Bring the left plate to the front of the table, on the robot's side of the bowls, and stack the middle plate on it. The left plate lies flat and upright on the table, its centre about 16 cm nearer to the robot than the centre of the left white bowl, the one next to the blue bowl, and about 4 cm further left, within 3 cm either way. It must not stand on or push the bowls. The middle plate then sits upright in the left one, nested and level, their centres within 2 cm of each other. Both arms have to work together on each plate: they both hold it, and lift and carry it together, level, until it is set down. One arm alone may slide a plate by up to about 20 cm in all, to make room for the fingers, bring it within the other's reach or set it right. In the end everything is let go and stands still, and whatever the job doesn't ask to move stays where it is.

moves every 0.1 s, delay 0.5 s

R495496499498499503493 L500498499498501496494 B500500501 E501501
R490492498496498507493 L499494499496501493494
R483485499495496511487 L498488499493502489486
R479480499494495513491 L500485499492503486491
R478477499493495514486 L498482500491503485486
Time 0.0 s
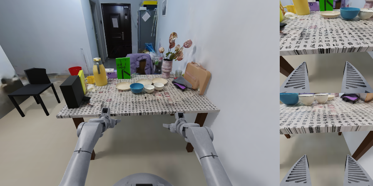C531 R562665406499566575600500501119e554604261 L447658411498561579600501502119e439604263 E500530

R477476499492495515491 L499483500491503484491
R476476500492495515486 L498483500491503484485
R477477500492495515491 L498484499490503485491
R476476499492495515486 L497483499490503485485
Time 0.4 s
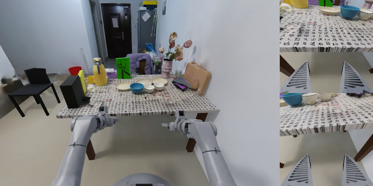C531 R556663404488570570599512505104e555603265 L447657409508567574599489500104e436602267 E500530

R482478497490495514491e559485527 L489484495488503484490e434446522
R475471497489494515482e553477535 L485478492486502483481e437435526
R472464499488493516487e545469541 L484471493484501484487e447428530
R468456506488493511478e531462548 L488463492485498489478e462433529
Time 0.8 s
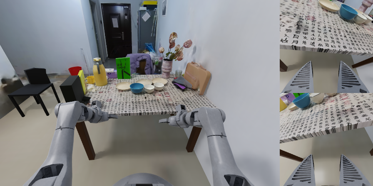C531 R546654403468573561594534510084e559600276 L449651409527572564594466498084e428595277 E500530

R467452513490493506485e516457551 L490456493486496494486e475443523
R468451521494494498480e498456550 L505455488487496501480e490466517
R471453525498495492488 L513453486488496506488e496476514
R472461520500496492487 L518458485490497507486e491471510
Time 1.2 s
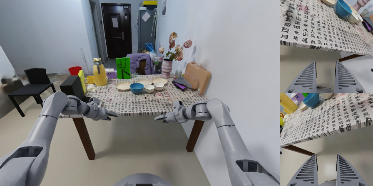C531 R536649401453571552587548512063e571597283 L453647406543572554587450497063e412583283 E500530

R474467514500496494494 L518462484491497508494e484457508
R485482507500497497500e496481514 L507474489494497506500e485465504
R495490505e503491506 L493484498498497504500e491480500
R503496505 L493493502
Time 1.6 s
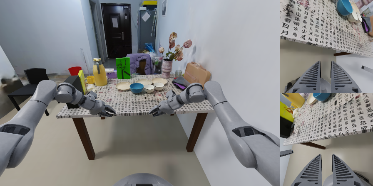C531 R519633403443575535582556513029e576581302 L454635402550576541581442509029e402563292 E500530

R501498502 L498497501
R501499502
R500499501
hold
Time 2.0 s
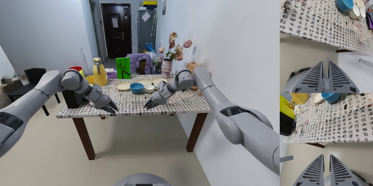C531 R511623407447579532585550517019e570571311 L461625397543583535585449516018e399554294 E500530

hold
hold
hold
B505500501
B510501501
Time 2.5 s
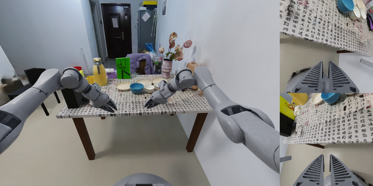C531 R511623408447579532585550517019e571571311 L459624397542584535585450516018e398553294 E500530

B515501501
B519502501
B520502501
B521503501
B521503502
B521504502
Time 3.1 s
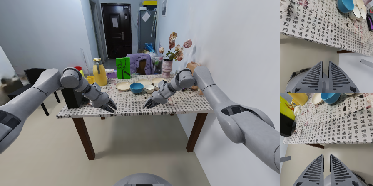C531 R510625407448579533585550515019e568573310 L458626398543584534585450515018e395555295 E500530

B522504502
B522504502
B522504502
B522504502
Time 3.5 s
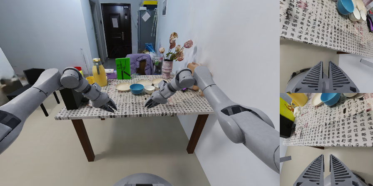C531 R513623409448579533585550516019e572570312 L461623399543584535585450515018e399552296 E500530

B522504502
B521504502
B521504502
B521504501
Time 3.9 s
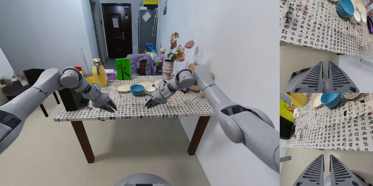C530 R513620410447579532585550516019e572568313 L461621400543584535585450516018e399550296 E500530

B521504501
B522504501
B522504502
B522504502
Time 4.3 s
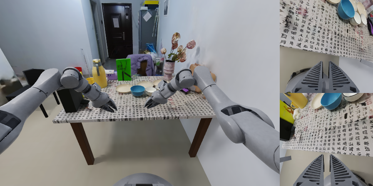C530 R511622410448579533585550516019e570569313 L459622401543584534585450515018e397551298 E500530

B522504502
B521504502
B521504502
B521504502
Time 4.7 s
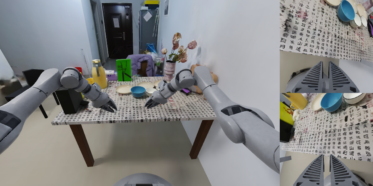C530 R512620412448579533585550516019e570568315 L459621403543584535585450515018e397550300 E500530

B521504501
B522505501
B522505502
B522505502
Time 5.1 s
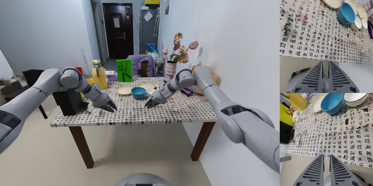C531 R511623408447579532585550517019e570570312 L459623398542584535585450516018e397552295 E500530

B522504502
B522504502
B521504502
B521504502
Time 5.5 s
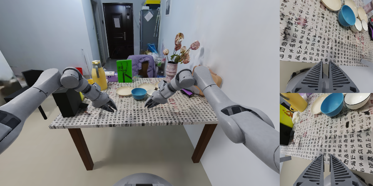C530 R510620415448579533585550516019e569567318 L458620405543584535585450516018e396549302 E500530

B521504501
B521504501
B522504502
B522504502
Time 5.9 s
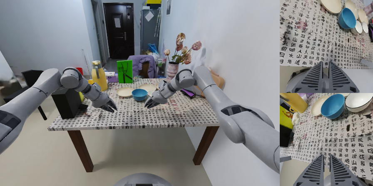C530 R510622408447579532585550517019e570569312 L458622398542584535585450517018e398551294 E500530

B522504502
B522504502
B522504501
B521504501
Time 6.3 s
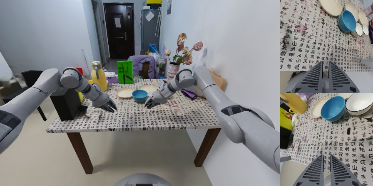C530 R511624411448579533585550516019e570572314 L459624401543584535585450516018e397553298 E500530

B521504502
B521504502
B521504502
B522504502
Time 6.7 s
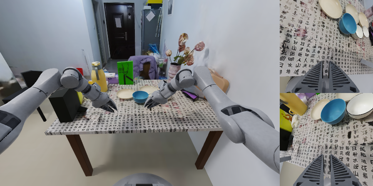C531 R509623408447579532585550516019e569570312 L457623398543584535585450516018e396552295 E500530

B522504502
B522504502
B522504501
B522504501
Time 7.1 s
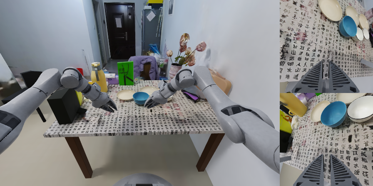C530 R512619405448579533585550515019e570567308 L460620396543584534585450515018e397549294 E500530

B521504502
B521504502
B521504502
B521504502
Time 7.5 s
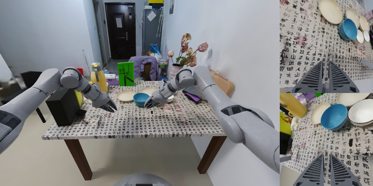C531 R510622408448579533585550515019e567570311 L458623399543584534585450514018e394552298 E500530

B522504502
B522504501
B522504501
B522504502
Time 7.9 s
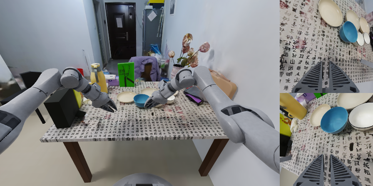C530 R511620409447579532585550517019e570568313 L459621399542584535585450516018e397550296 E500530

B522504502
B521504502
B521504502
B521505502
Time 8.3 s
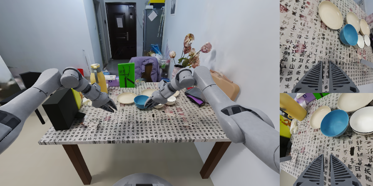C530 R513617409448579533585550516019e571565312 L461618399543584535585450515018e398547297 E500530

B521505502
B522504502
B522504501
B522504501
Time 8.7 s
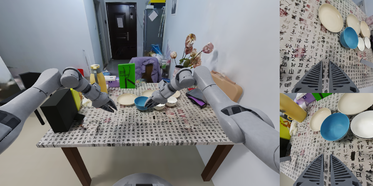C530 R514623414448579533585550515019e572571316 L462624404543584534585450515018e399553302 E500530

B522504502
B522504502
B522504502
B522504502
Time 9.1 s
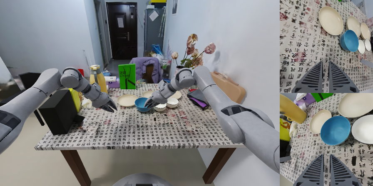C531 R512621408447579532585550517019e573569312 L461622398542584535585450517018e400551294 E500530

B521504502
B521504502
B521504501
B521504501
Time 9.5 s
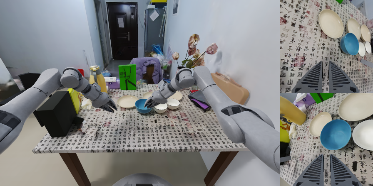C531 R514621409448579533585550515019e572569311 L462622400543584534585450515018e399551297 E500530

B522504502
B522504502
B522504502
B522504502
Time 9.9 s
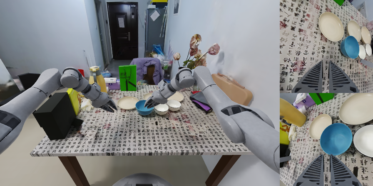C531 R512623406448579533585550516019e571571309 L460624396543584535585450516018e398553293 E500530

B522504502
B522504502
B521504501
B521504501
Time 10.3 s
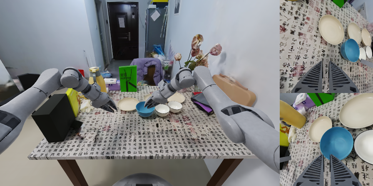C530 R511621410448579533585550516019e569569313 L459622400543584535585450516018e396551297 E500530

B521504502
B521504502
B522504502
B522504502
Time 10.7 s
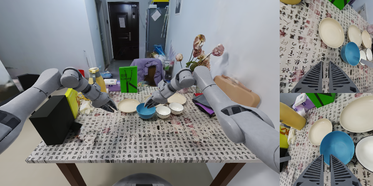C530 R513620409448579533585550516019e571568311 L461621399543584534585450515018e398550297 E500530

B522504501
B522504501
B522504502
B522504502
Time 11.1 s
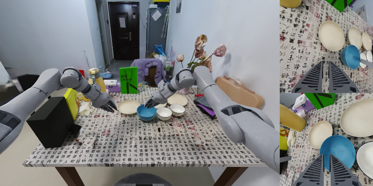C530 R511624407447579532585550517019e571572310 L459625397542584535585450516018e398554293 E500530

B521504502
B521504502
B521504502
B521504502
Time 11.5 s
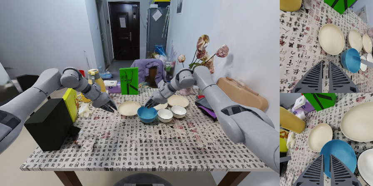C530 R510624409448579533585550515019e568572311 L458625399543584534585450515018e395554297 E500530

B522504501
B522504502
B522504501
B522504501
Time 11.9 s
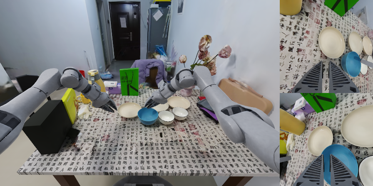C531 R510624409448579533585550515019e568571312 L458624400543584534585450515018e395553298 E500530

B522504502
B522504502
B522504502
B522504502
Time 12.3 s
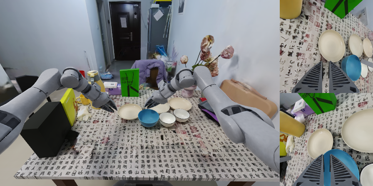C531 R511623410448579533585550516019e570570313 L459623400543584535585450516018e397552297 E500530

B521504502
B521504501
B521504501
B521504502
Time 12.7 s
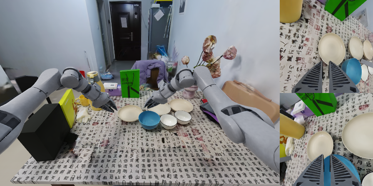C530 R511619409448579533585550516019e570567312 L459619399543584535585450516018e397548296 E500530

B522504502
B522504502
B522504502
B522504502
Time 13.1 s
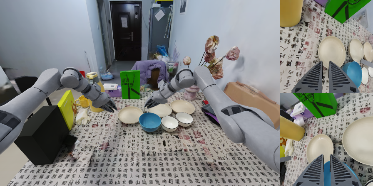C531 R511622410448579534585550514019e567570312 L458623401543584534585450514018e394552300 E500530

B522504502
B522504501
B517504501
B512503501
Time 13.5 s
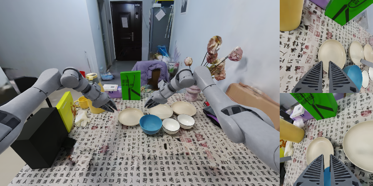C530 R510620409448579533585550516019e569568312 L458621399543584535585450515018e396550297 E500530

B507503501
hold
hold
hold
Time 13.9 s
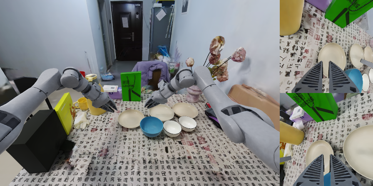C531 R511624407448579533585550516019e570572310 L459625398543584534585450515018e397554295 E500530

hold
R500509499500501500500 L500509501
R500518497500502500500 L499518501500502500500
R501527495 L499525499
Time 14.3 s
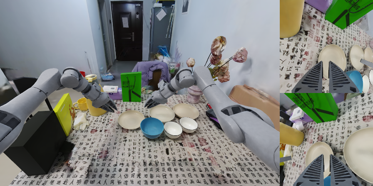C529 R511617411448579533585550515019e569566314 L459618402543584534585450515018e396547300 E500530

R502527496e515511490 L500524498e499493502
R502523496499501499500e518508491 L501521498499501499500e497490502
R506515501 L493511505
R503508502501502500500 L496507504
R502510500 L499508500
R502512499e511501497 L500509500e499494501
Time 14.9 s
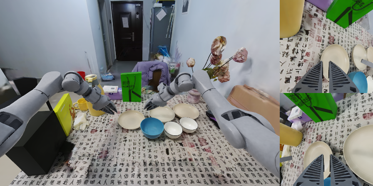C529 R510622411448578534585550514019e569568312 L458623403543583534586450514018e397548300 E500530

R502511499e513498499 L500510499e499493502
R505503504 L495502504
R503502503 L498503503
R501504501 L499505501
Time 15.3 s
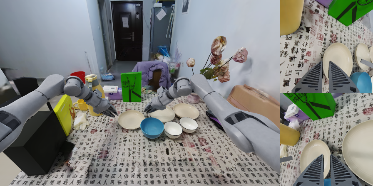C529 R510628410449578535585550513019e574571309 L458630402544583533585449513018e396546301 E500530

R502506501 L499506501
R503507500e508497500 L499506501
R503505500e508497500 L500505500
R504498504 L500503499
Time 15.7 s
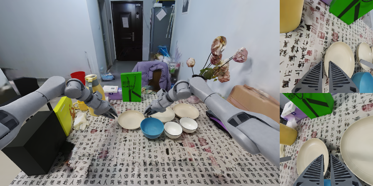C529 R510632409449579535586550513019e577571308 L459633402544583533585449513018e396545301 E500530

R500497503 L500502500
hold
hold
hold
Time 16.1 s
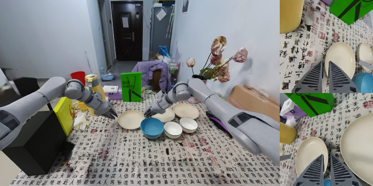C529 R510635409449579534586550513019e578571308 L458634402544583533585449513018e396545301 E500530

hold
hold
R497506499 L503508500
R494512499 L507516500
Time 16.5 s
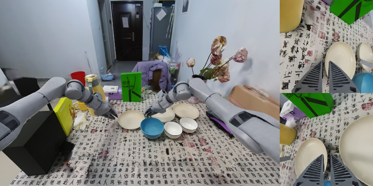C529 R511634410449579535586550513019e579571308 L459634402544583533585449513018e397545301 E500530

R494516498 L509518499
R494518497 L509515499
R495515497 L507511500
R496512497 L506509500
R498509498 L503505500
R499508498 L502503500
R500506498499500500481 L501502500500501500482
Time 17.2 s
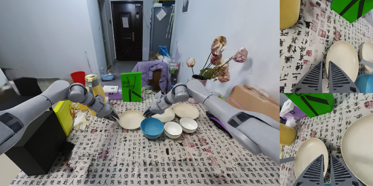C529 R508637410449578535586550513019e578572308 L461640402544583533585450513018e398547302 E500530

R501505498499500500481 L501501500500501500482
R501503498
R500502499 L501500498
R500502499 L501500498
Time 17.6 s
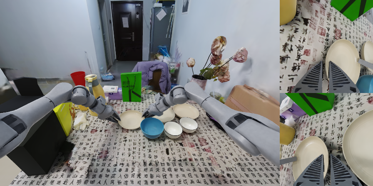C529 R507640410449578535585550513019e577572307 L463642403544583533585450513018e399549302 E500530

R500502499 L502500498
R500502499 L502500498
R499496499 L500494499
R497489500 L498488500
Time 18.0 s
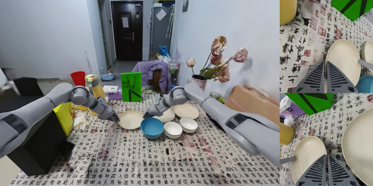C529 R507641410449578535585551512003e576572307 L462643403544583533585450513004e399549302 E500530

R495479502 L497479501
R494470505e503490507 L495472504
R494464504e505489508 L498465504
R495460503 L503459504
R496463502 L504463503
R495469500 L504468502e493481500
R496481500 L505480502e495485500
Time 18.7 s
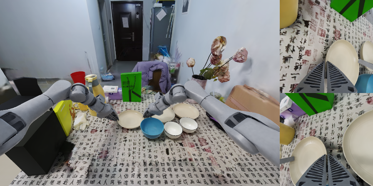C529 R507637409450579534586549512002e576571308 L460639402543584532586451513003e399547303 E500530

R495489500 L503486505
R496495500 L505492503
R497496499 L505494502
R497496499 L505495502
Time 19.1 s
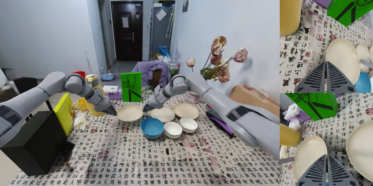C529 R506625410450580535586549511001e577568311 L459627403543584532586451513002e397542303 E500530

R497496499 L505495502
R497496499 L505495502
R497496499 L505495502
R501489494 L509488497
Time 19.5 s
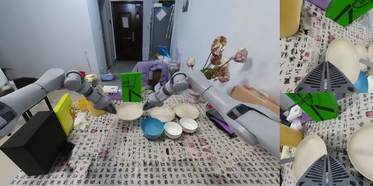C529 R506622411450579535586549512001e577567311 L459624403543584532586451513002e396539303 E500530

R505482489 L513482493
R511486479500500501499 L520485484501501499499
R517493471500501501499e539509478 L524491477e488493487
R514499473e540504479 L522495478500501498499e490490490
R517499474 L523491480500502497499
R520499472500501501499 L527491478501502498499
R519502470499502501499 L527496476
R518504469e539494473 L526497474499501498499e493493492
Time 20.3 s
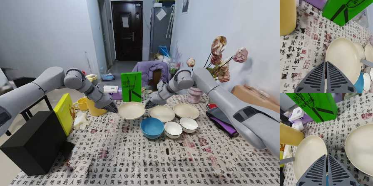C529 R509617407450579536586549512001e581568310 L463619400543584533586451512002e394539300 E500530

R519503467499501501499e543487471 L527497473499502498499e494490493
R520497472 L527491478501502498499
R520499471499501501499 L527492477501502498499
R520502467499501501499 L527496473
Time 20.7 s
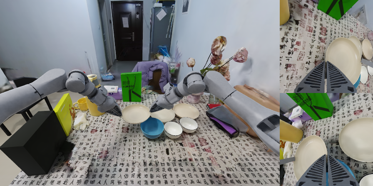C529 R518616396451579537587549510002e597569299 L471619390543584532587451510002e390536296 E500530

R518503468e531482468 L526497474499501498499
R518504467498501501499e530478467 L526498473499502498499e498494498
R520501467499502501499 L528497472e498492499
R518501469 L526492477
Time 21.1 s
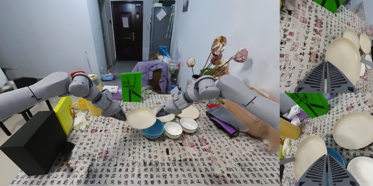C529 R526616386452579538587549508002e611566289 L479619380544584531587452508002e388535293 E500530

R518504467498501501499 L526494476500502498498
R519504465e520465464 L527496473
R518504466498501500499e514472464 L526498473499502499499
R518512461496501500499 L526499471
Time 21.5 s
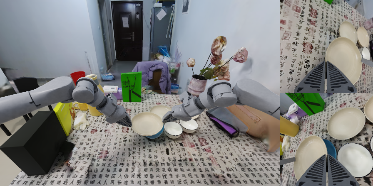C529 R535616375453579540587549507002e622560276 L488620370545584530587451507002e387535291 E500530

R519518454495502501499 L526500471500503499498e503498506
R520520451494501501499e487551453 L526499471500503498498e503496507
R524522447494502502499e483555449 L527492477501502498500
R520518453496502503499 L526495478
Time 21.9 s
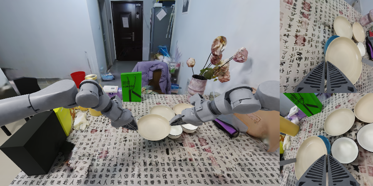C529 R544613366453577543587549506002e630549263 L497618361546584529587450505002e387534291 E500530

R515512463497501502499 L524499477500502499500
R514516466 L523506477e508505511
R514520468498501501499 L524512477501502499500e510506513
R511516474 L520507485
